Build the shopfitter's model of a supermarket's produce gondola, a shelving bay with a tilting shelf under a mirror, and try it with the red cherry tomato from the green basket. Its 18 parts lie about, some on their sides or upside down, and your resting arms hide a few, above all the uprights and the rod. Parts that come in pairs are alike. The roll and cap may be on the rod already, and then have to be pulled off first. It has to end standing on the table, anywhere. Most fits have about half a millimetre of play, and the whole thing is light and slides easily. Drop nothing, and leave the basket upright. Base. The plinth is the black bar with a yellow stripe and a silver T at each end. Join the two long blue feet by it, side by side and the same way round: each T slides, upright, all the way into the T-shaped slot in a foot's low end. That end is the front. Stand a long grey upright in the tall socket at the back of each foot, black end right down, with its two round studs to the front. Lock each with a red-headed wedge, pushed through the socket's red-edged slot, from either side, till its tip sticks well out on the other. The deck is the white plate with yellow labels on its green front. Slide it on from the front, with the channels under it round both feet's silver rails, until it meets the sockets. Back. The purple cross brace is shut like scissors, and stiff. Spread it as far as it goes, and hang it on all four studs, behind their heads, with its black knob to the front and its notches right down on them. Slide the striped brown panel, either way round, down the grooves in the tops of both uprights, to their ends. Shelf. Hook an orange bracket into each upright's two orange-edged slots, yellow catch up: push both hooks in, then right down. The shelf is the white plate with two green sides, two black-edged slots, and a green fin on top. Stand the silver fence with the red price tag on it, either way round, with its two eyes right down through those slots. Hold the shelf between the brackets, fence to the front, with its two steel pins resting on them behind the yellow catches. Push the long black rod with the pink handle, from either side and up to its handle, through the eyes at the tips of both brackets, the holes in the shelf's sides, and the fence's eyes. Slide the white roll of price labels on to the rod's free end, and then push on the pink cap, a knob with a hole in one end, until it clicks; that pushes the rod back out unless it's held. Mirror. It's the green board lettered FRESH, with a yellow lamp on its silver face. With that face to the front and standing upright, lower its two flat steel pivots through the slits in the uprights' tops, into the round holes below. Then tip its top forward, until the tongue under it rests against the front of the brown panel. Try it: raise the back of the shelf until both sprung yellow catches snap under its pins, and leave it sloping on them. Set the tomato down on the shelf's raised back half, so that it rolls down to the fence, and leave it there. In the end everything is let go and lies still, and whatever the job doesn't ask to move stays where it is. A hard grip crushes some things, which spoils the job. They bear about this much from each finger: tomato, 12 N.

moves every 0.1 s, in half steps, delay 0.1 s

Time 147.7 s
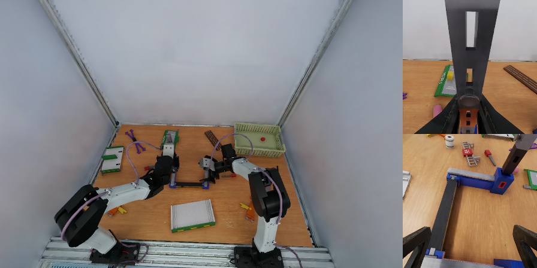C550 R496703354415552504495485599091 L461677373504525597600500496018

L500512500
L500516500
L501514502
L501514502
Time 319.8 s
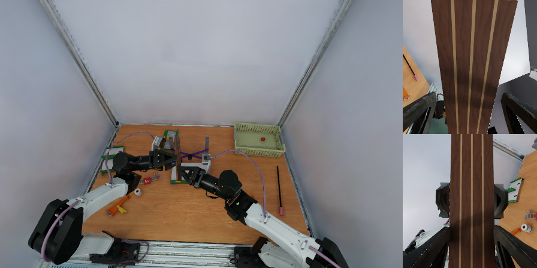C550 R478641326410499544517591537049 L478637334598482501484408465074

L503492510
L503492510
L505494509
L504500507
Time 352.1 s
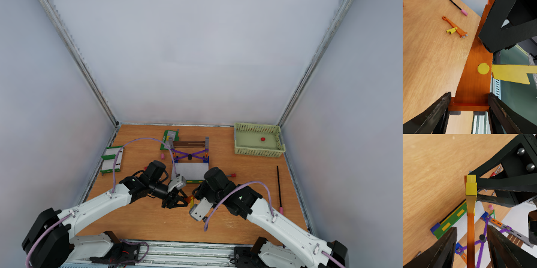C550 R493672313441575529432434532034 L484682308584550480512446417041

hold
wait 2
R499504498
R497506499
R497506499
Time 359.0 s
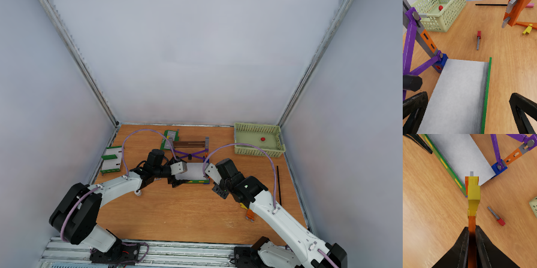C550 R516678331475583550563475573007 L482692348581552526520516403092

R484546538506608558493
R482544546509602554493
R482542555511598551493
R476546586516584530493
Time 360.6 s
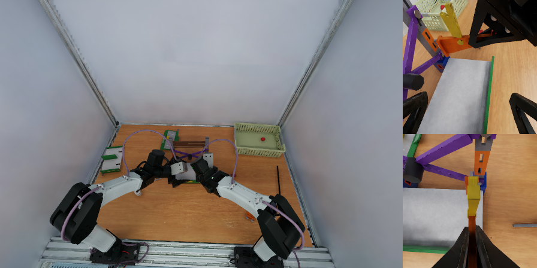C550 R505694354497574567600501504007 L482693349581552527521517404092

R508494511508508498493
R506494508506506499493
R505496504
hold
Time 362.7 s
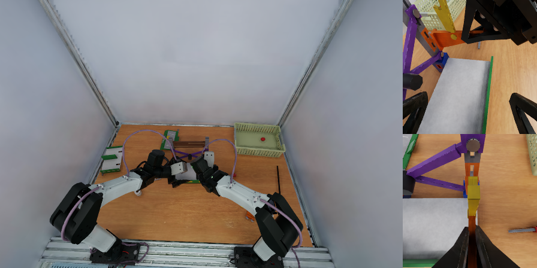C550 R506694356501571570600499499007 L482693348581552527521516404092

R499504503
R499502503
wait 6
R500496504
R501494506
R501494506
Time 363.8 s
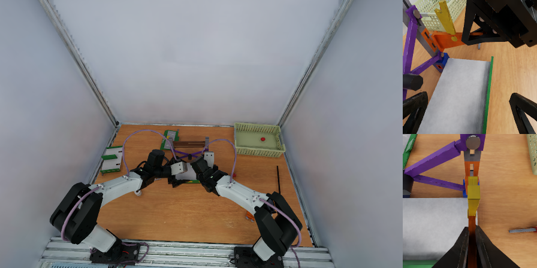C550 R507694357502571570600499499007 L482693349581552527521516404092

R497494504
R496496502
R496496500
R496496500
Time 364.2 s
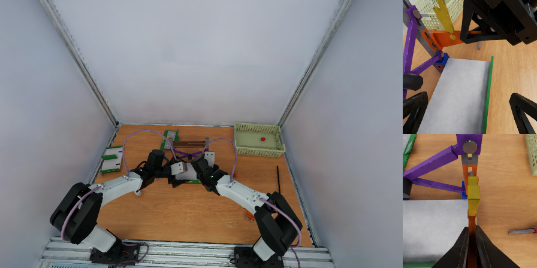C550 R507694357502571570600499498007 L482693349581552527521516404092

hold
hold
hold
R501504497
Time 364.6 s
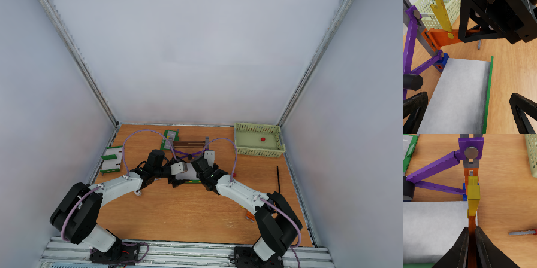C550 R507693358502571571600500498007 L482693349581552527521516404092

R501504497
R501504497
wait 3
R501504497
R500506496498498496494
R500506496
R501506497
R501504497
hold
hold
R500502500
R502502504
R501502506
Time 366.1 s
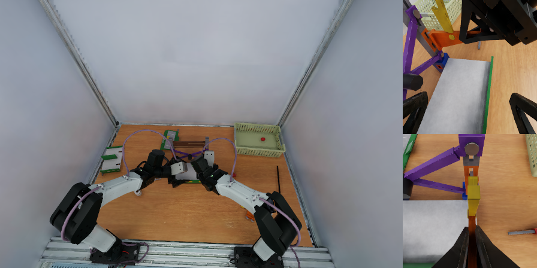C550 R507694358502571570600499499007 L482693349581552527521516404092

R500500509
R499498512
R499494514
R498492513
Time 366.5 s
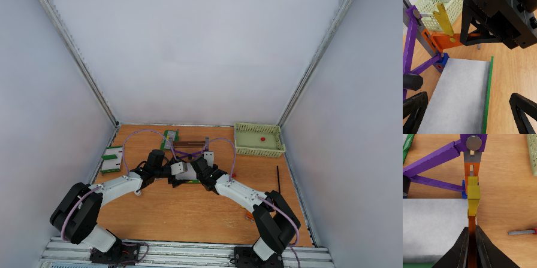C550 R507695358503572570600497499007 L482693349581552527521516404092

R498490513
R498492510
R498492508
R498492508503500505493
R498492508503500505493
R498492508503500505493
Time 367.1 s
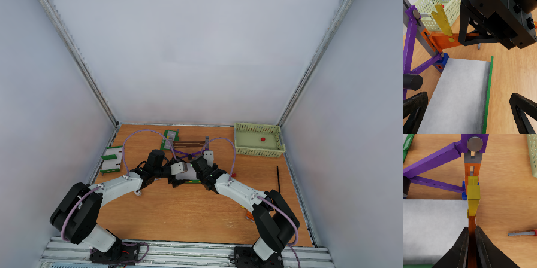C550 R507695358503572570600497500007 L482693349581552527521516404092

R498492508
R498492508
R497490506
R497490506
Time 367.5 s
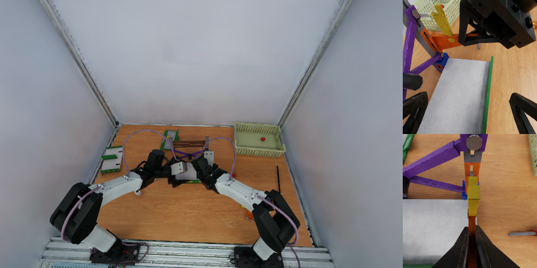C550 R507695358502572569600498500007 L482693349581552527521516404092

R497490506
R497490506
R497494495
R500496487503500501493
R502500478500500500493
R504502473
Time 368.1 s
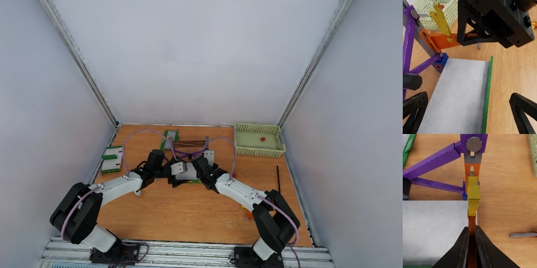C550 R506695359501572570600498500007 L482693349581552527521516404092

R506502474
R506498477
R504496478
R505500479
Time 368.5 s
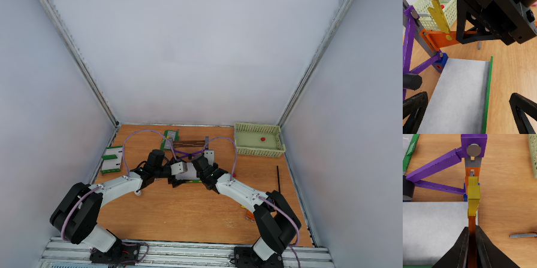C550 R506694359501571570600499500007 L482693349581552527521516404092

R503500480
R504500482
R504500482
R503500485
R503500485
R503500485
R503500485
R503500485
R504500486
R504500486
R504498491
R503500494
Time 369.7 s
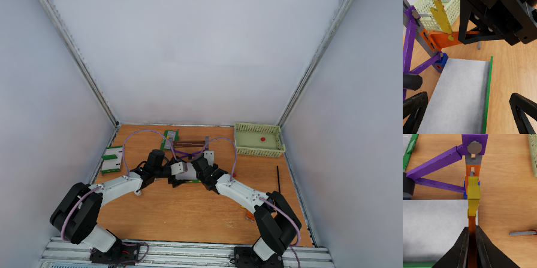C550 R506693358501572570600499500007 L482693349581552527521516404092

R504502498
hold
hold
hold
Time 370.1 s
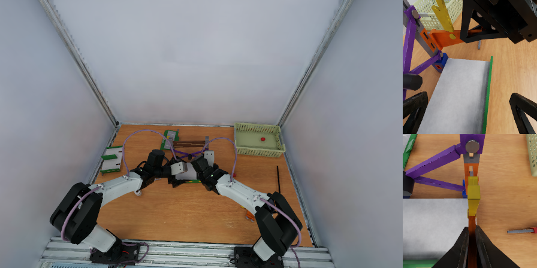C550 R507693357502572570600498499007 L482693349581552527521516404092

hold
R502502504503500501493
R502504508504502503493
R502504508
R501504506
R503506505
R505506504
R504508503
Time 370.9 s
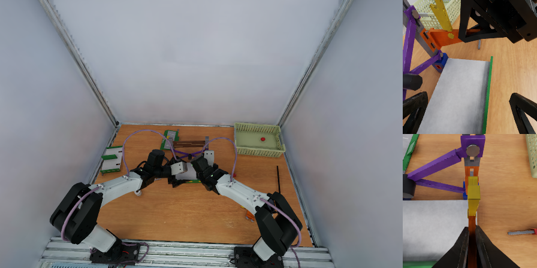C550 R506693358501571570600499499007 L482693349581552527521516404092

R504508503
R504508503
R505510502
R506512499
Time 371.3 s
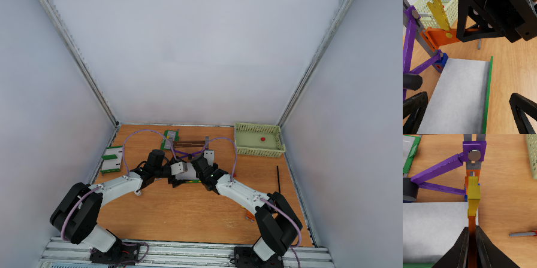C550 R506692358501570571600500499007 L482693349581552527521516404092

R505512497
R504510495
R501506497
R502504499
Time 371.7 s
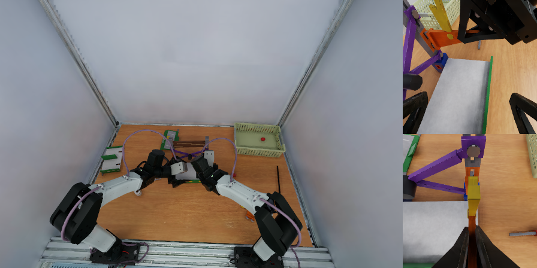C550 R506693358501570571600500499007 L482693349581552527521516404092

hold
hold
hold
R500504500
R501504502
R501504502
R501504502
R501504502
R500504500
R500504500
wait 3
R498500501
R499500503499498498493
R499500507
R498498510
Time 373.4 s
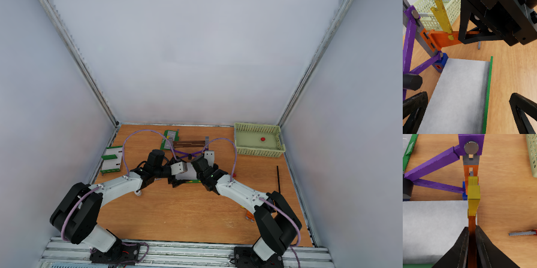C550 R507694358502571571600499499007 L482693349581552527521516404092

R496494514
R492490515
R491486514
R489482513
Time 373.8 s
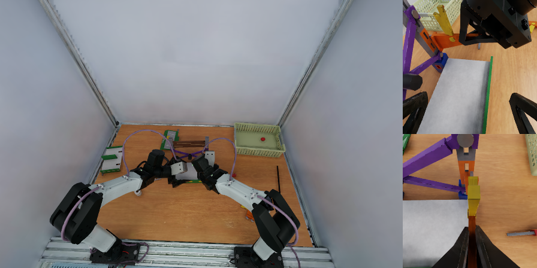C550 R508696359503572569600497498007 L482693349581552527521516404092

R486478512505498504493
R485478510505498504493
R485478510505498504493
R485478510505498504493
R486478512505498504493
R488478511505498504493
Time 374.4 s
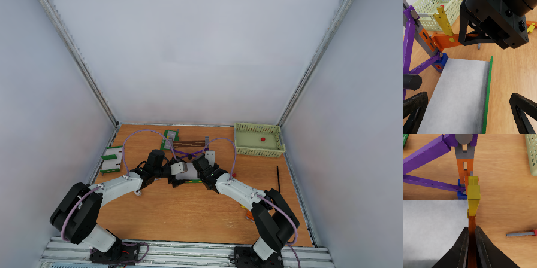C550 R508696359504572569600497498007 L482693349581552527521516404092

R490482507
R493490504
R496494502
R499496503
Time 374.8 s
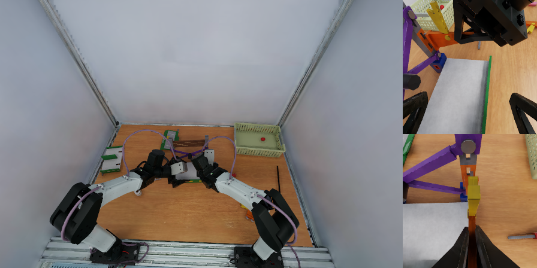C550 R507694360503571570600498498007 L482693349581552527521516404092

R499496503
R496496502
R496496502
R496496502
R498496501
R496496502
R498496501
R498496501
R498496501
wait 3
R502498492
R503500485
R505500479
R505502475
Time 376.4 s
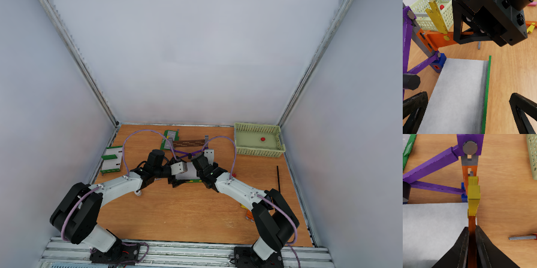C550 R507694360502571571600499499007 L482693349581552527521516404092

R504502478497496499493
R506510481494494497493
R508518482493494495493
R509522484492496493493
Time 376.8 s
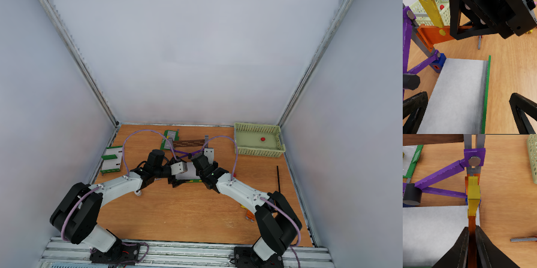C550 R505691360499569572600501501007 L482693349581552527521516404092

R512522484492496493493
R513522486492498493493
R511522487493498495493
R511522487493498495493
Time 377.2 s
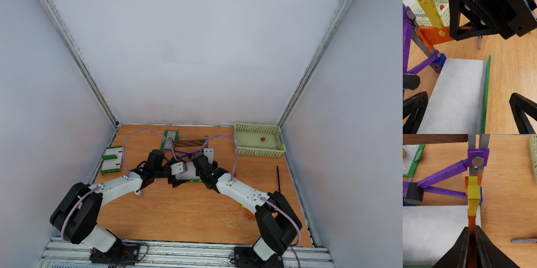C550 R505691360498569572600501502007 L482693349581552527521516404092

R511522487493498495493
R511522487493498495493
R511522487493500495493
R513522486493500495493
R513522486493500495493
R511522487493500495493
R511520487493500495493
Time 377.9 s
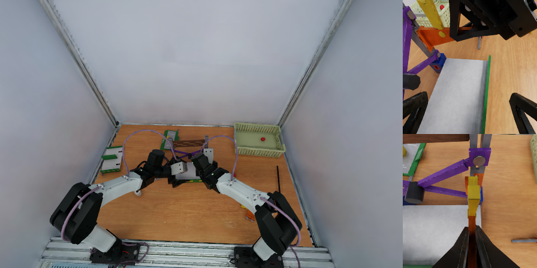C550 R505691360498569572600501502007 L482693349581552527521516404092

R508516489494500497493
R506510490495500496493
R505508493
R503506494
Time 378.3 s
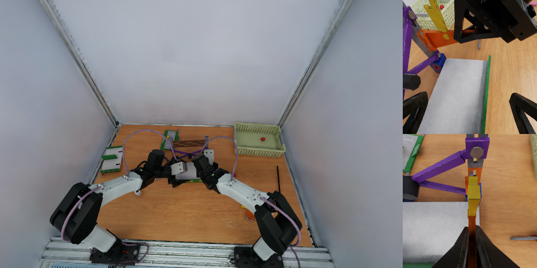C550 R506693359498571571600500502007 L482693349581552527521516404092

R503504496
hold
hold
hold
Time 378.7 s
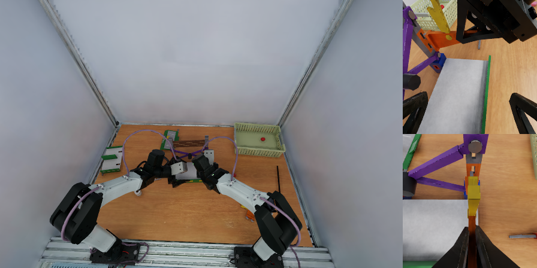C550 R506693359499572570600499502007 L482693349581552527521516404092

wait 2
R502498504
R504498507503502501493
R502498508
R501498506
R501498506
R501498506
R501498506
R501498506
R501498506
R500498504
R499500503
R499500503
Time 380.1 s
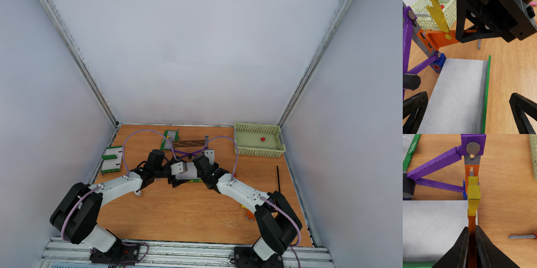C550 R507693359499571570600499502007 L482693349581552527521516404092

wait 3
R501502502
R501504502
hold
R501504502
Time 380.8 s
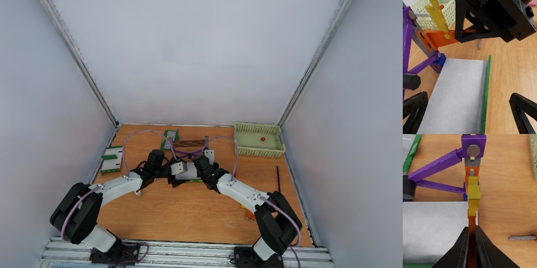C550 R506693360499571571600499502007 L482693349581552527521516404092

R503504501
R502504499
R502504499
R500504500
R500504500
R500504500
R500504500
R500504500
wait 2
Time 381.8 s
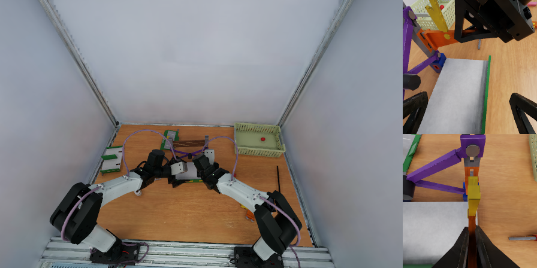C550 R507693360499571571600499502007 L482693349581552527521516404092

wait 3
R499500503
R498500505
R498500510
R498498513
R494492514
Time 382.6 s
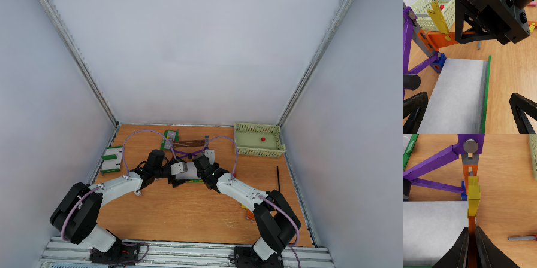C550 R507695360501572570600498501007 L482693349581552527521516404092

R491488514
R489484513
R488480511
R488478511505500504493
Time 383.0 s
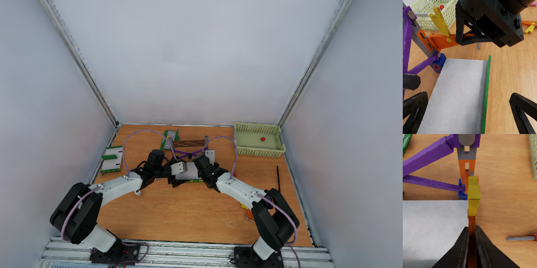C550 R508696360502572569600497501007 L482693349581552527521516404092

R488478511505500504493
R488478511505500504493
R489482508
R490484507
R494488506
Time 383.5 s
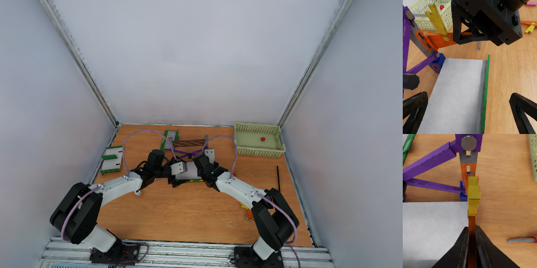C550 R507694361501572570600497501007 L482693349581552527521516404092

R497492504
R496496502
R498496501
R498496501
R499496503
R499496503
R499496503
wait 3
R501498493
R501500486
R503500480
R505500475
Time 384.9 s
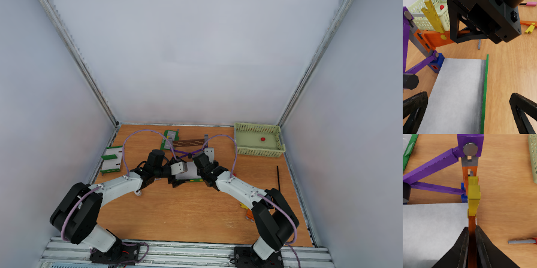C550 R507694362501571570600498501007 L482693349581552527521516404092

R504498478500496500493
R504498482497492499493
R507506483496492497493
R508510485496492497493
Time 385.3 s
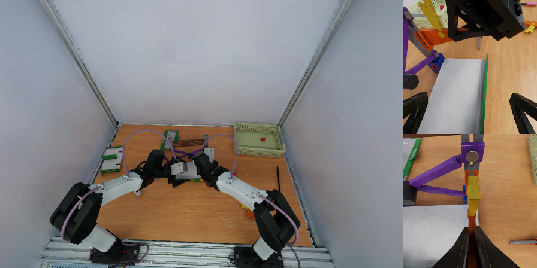C550 R506692362499570571600500501007 L482693349581552527521516404092

R506510486496492497493
R506510486496492497493
R503510485495492498493
R502512487496494500493
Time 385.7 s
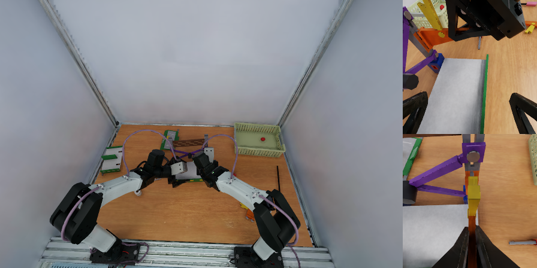C550 R506692362499570571600499502007 L482693349581552527521516404092

R502510487496494500493
R502510487496494500493
R502510487496494500493
R502510487496494500493
R502510487496494500493
R502510487496494500493
R501510486497494499493
R502510487
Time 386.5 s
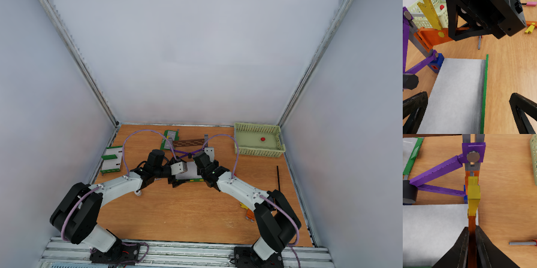C550 R506692362497570571600500504007 L482693349581552527521516404092

R505512488
R506510494
R505508497
R505504497
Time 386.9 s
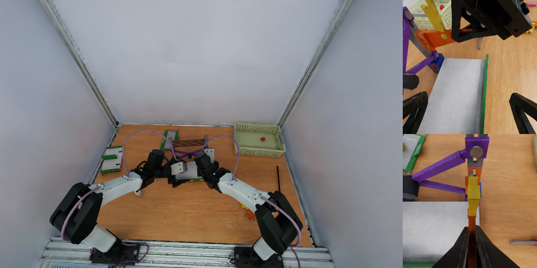C550 R506693361496571571600500506007 L482693349581552527521516404092

R505504497
R505504497
R506504499
R506506499
R505504497
R504504498
R504504498
R504502500
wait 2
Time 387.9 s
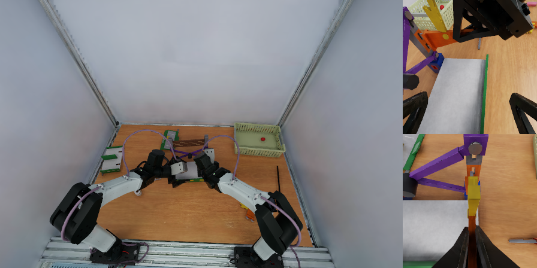C550 R507693360497571570600499506007 L482693349581552527521516404092

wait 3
R499502503
R499502503
R499502503
R497502504
R497502504
R497502504
R496502502
R496502502
R496502502
hold
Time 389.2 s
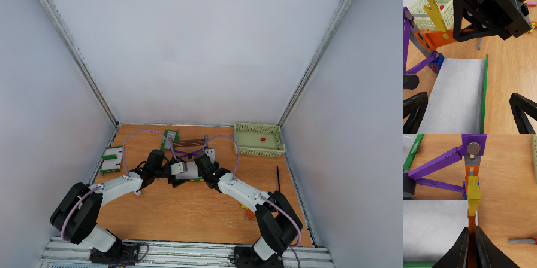C550 R507693360497571570600499505007 L482693349581552527521516404092

hold
R497498504
R497496504
R497496504
R496496502
R497494504501502502493
R498492505
R498492505
R498492505
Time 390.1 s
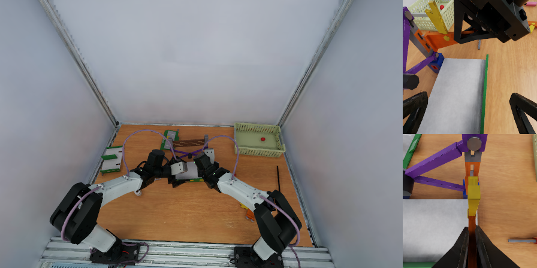C550 R507694360498572570600498505007 L482693349581552527521516404092

R498490505
R498490505
R498490505
R497490504
R499494503
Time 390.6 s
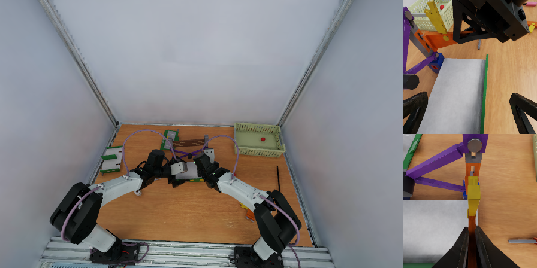C550 R506693361497571570600499505007 L482693349581552527521516404092

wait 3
R504502498
R506504499
R506504499
R504504500
R504504498
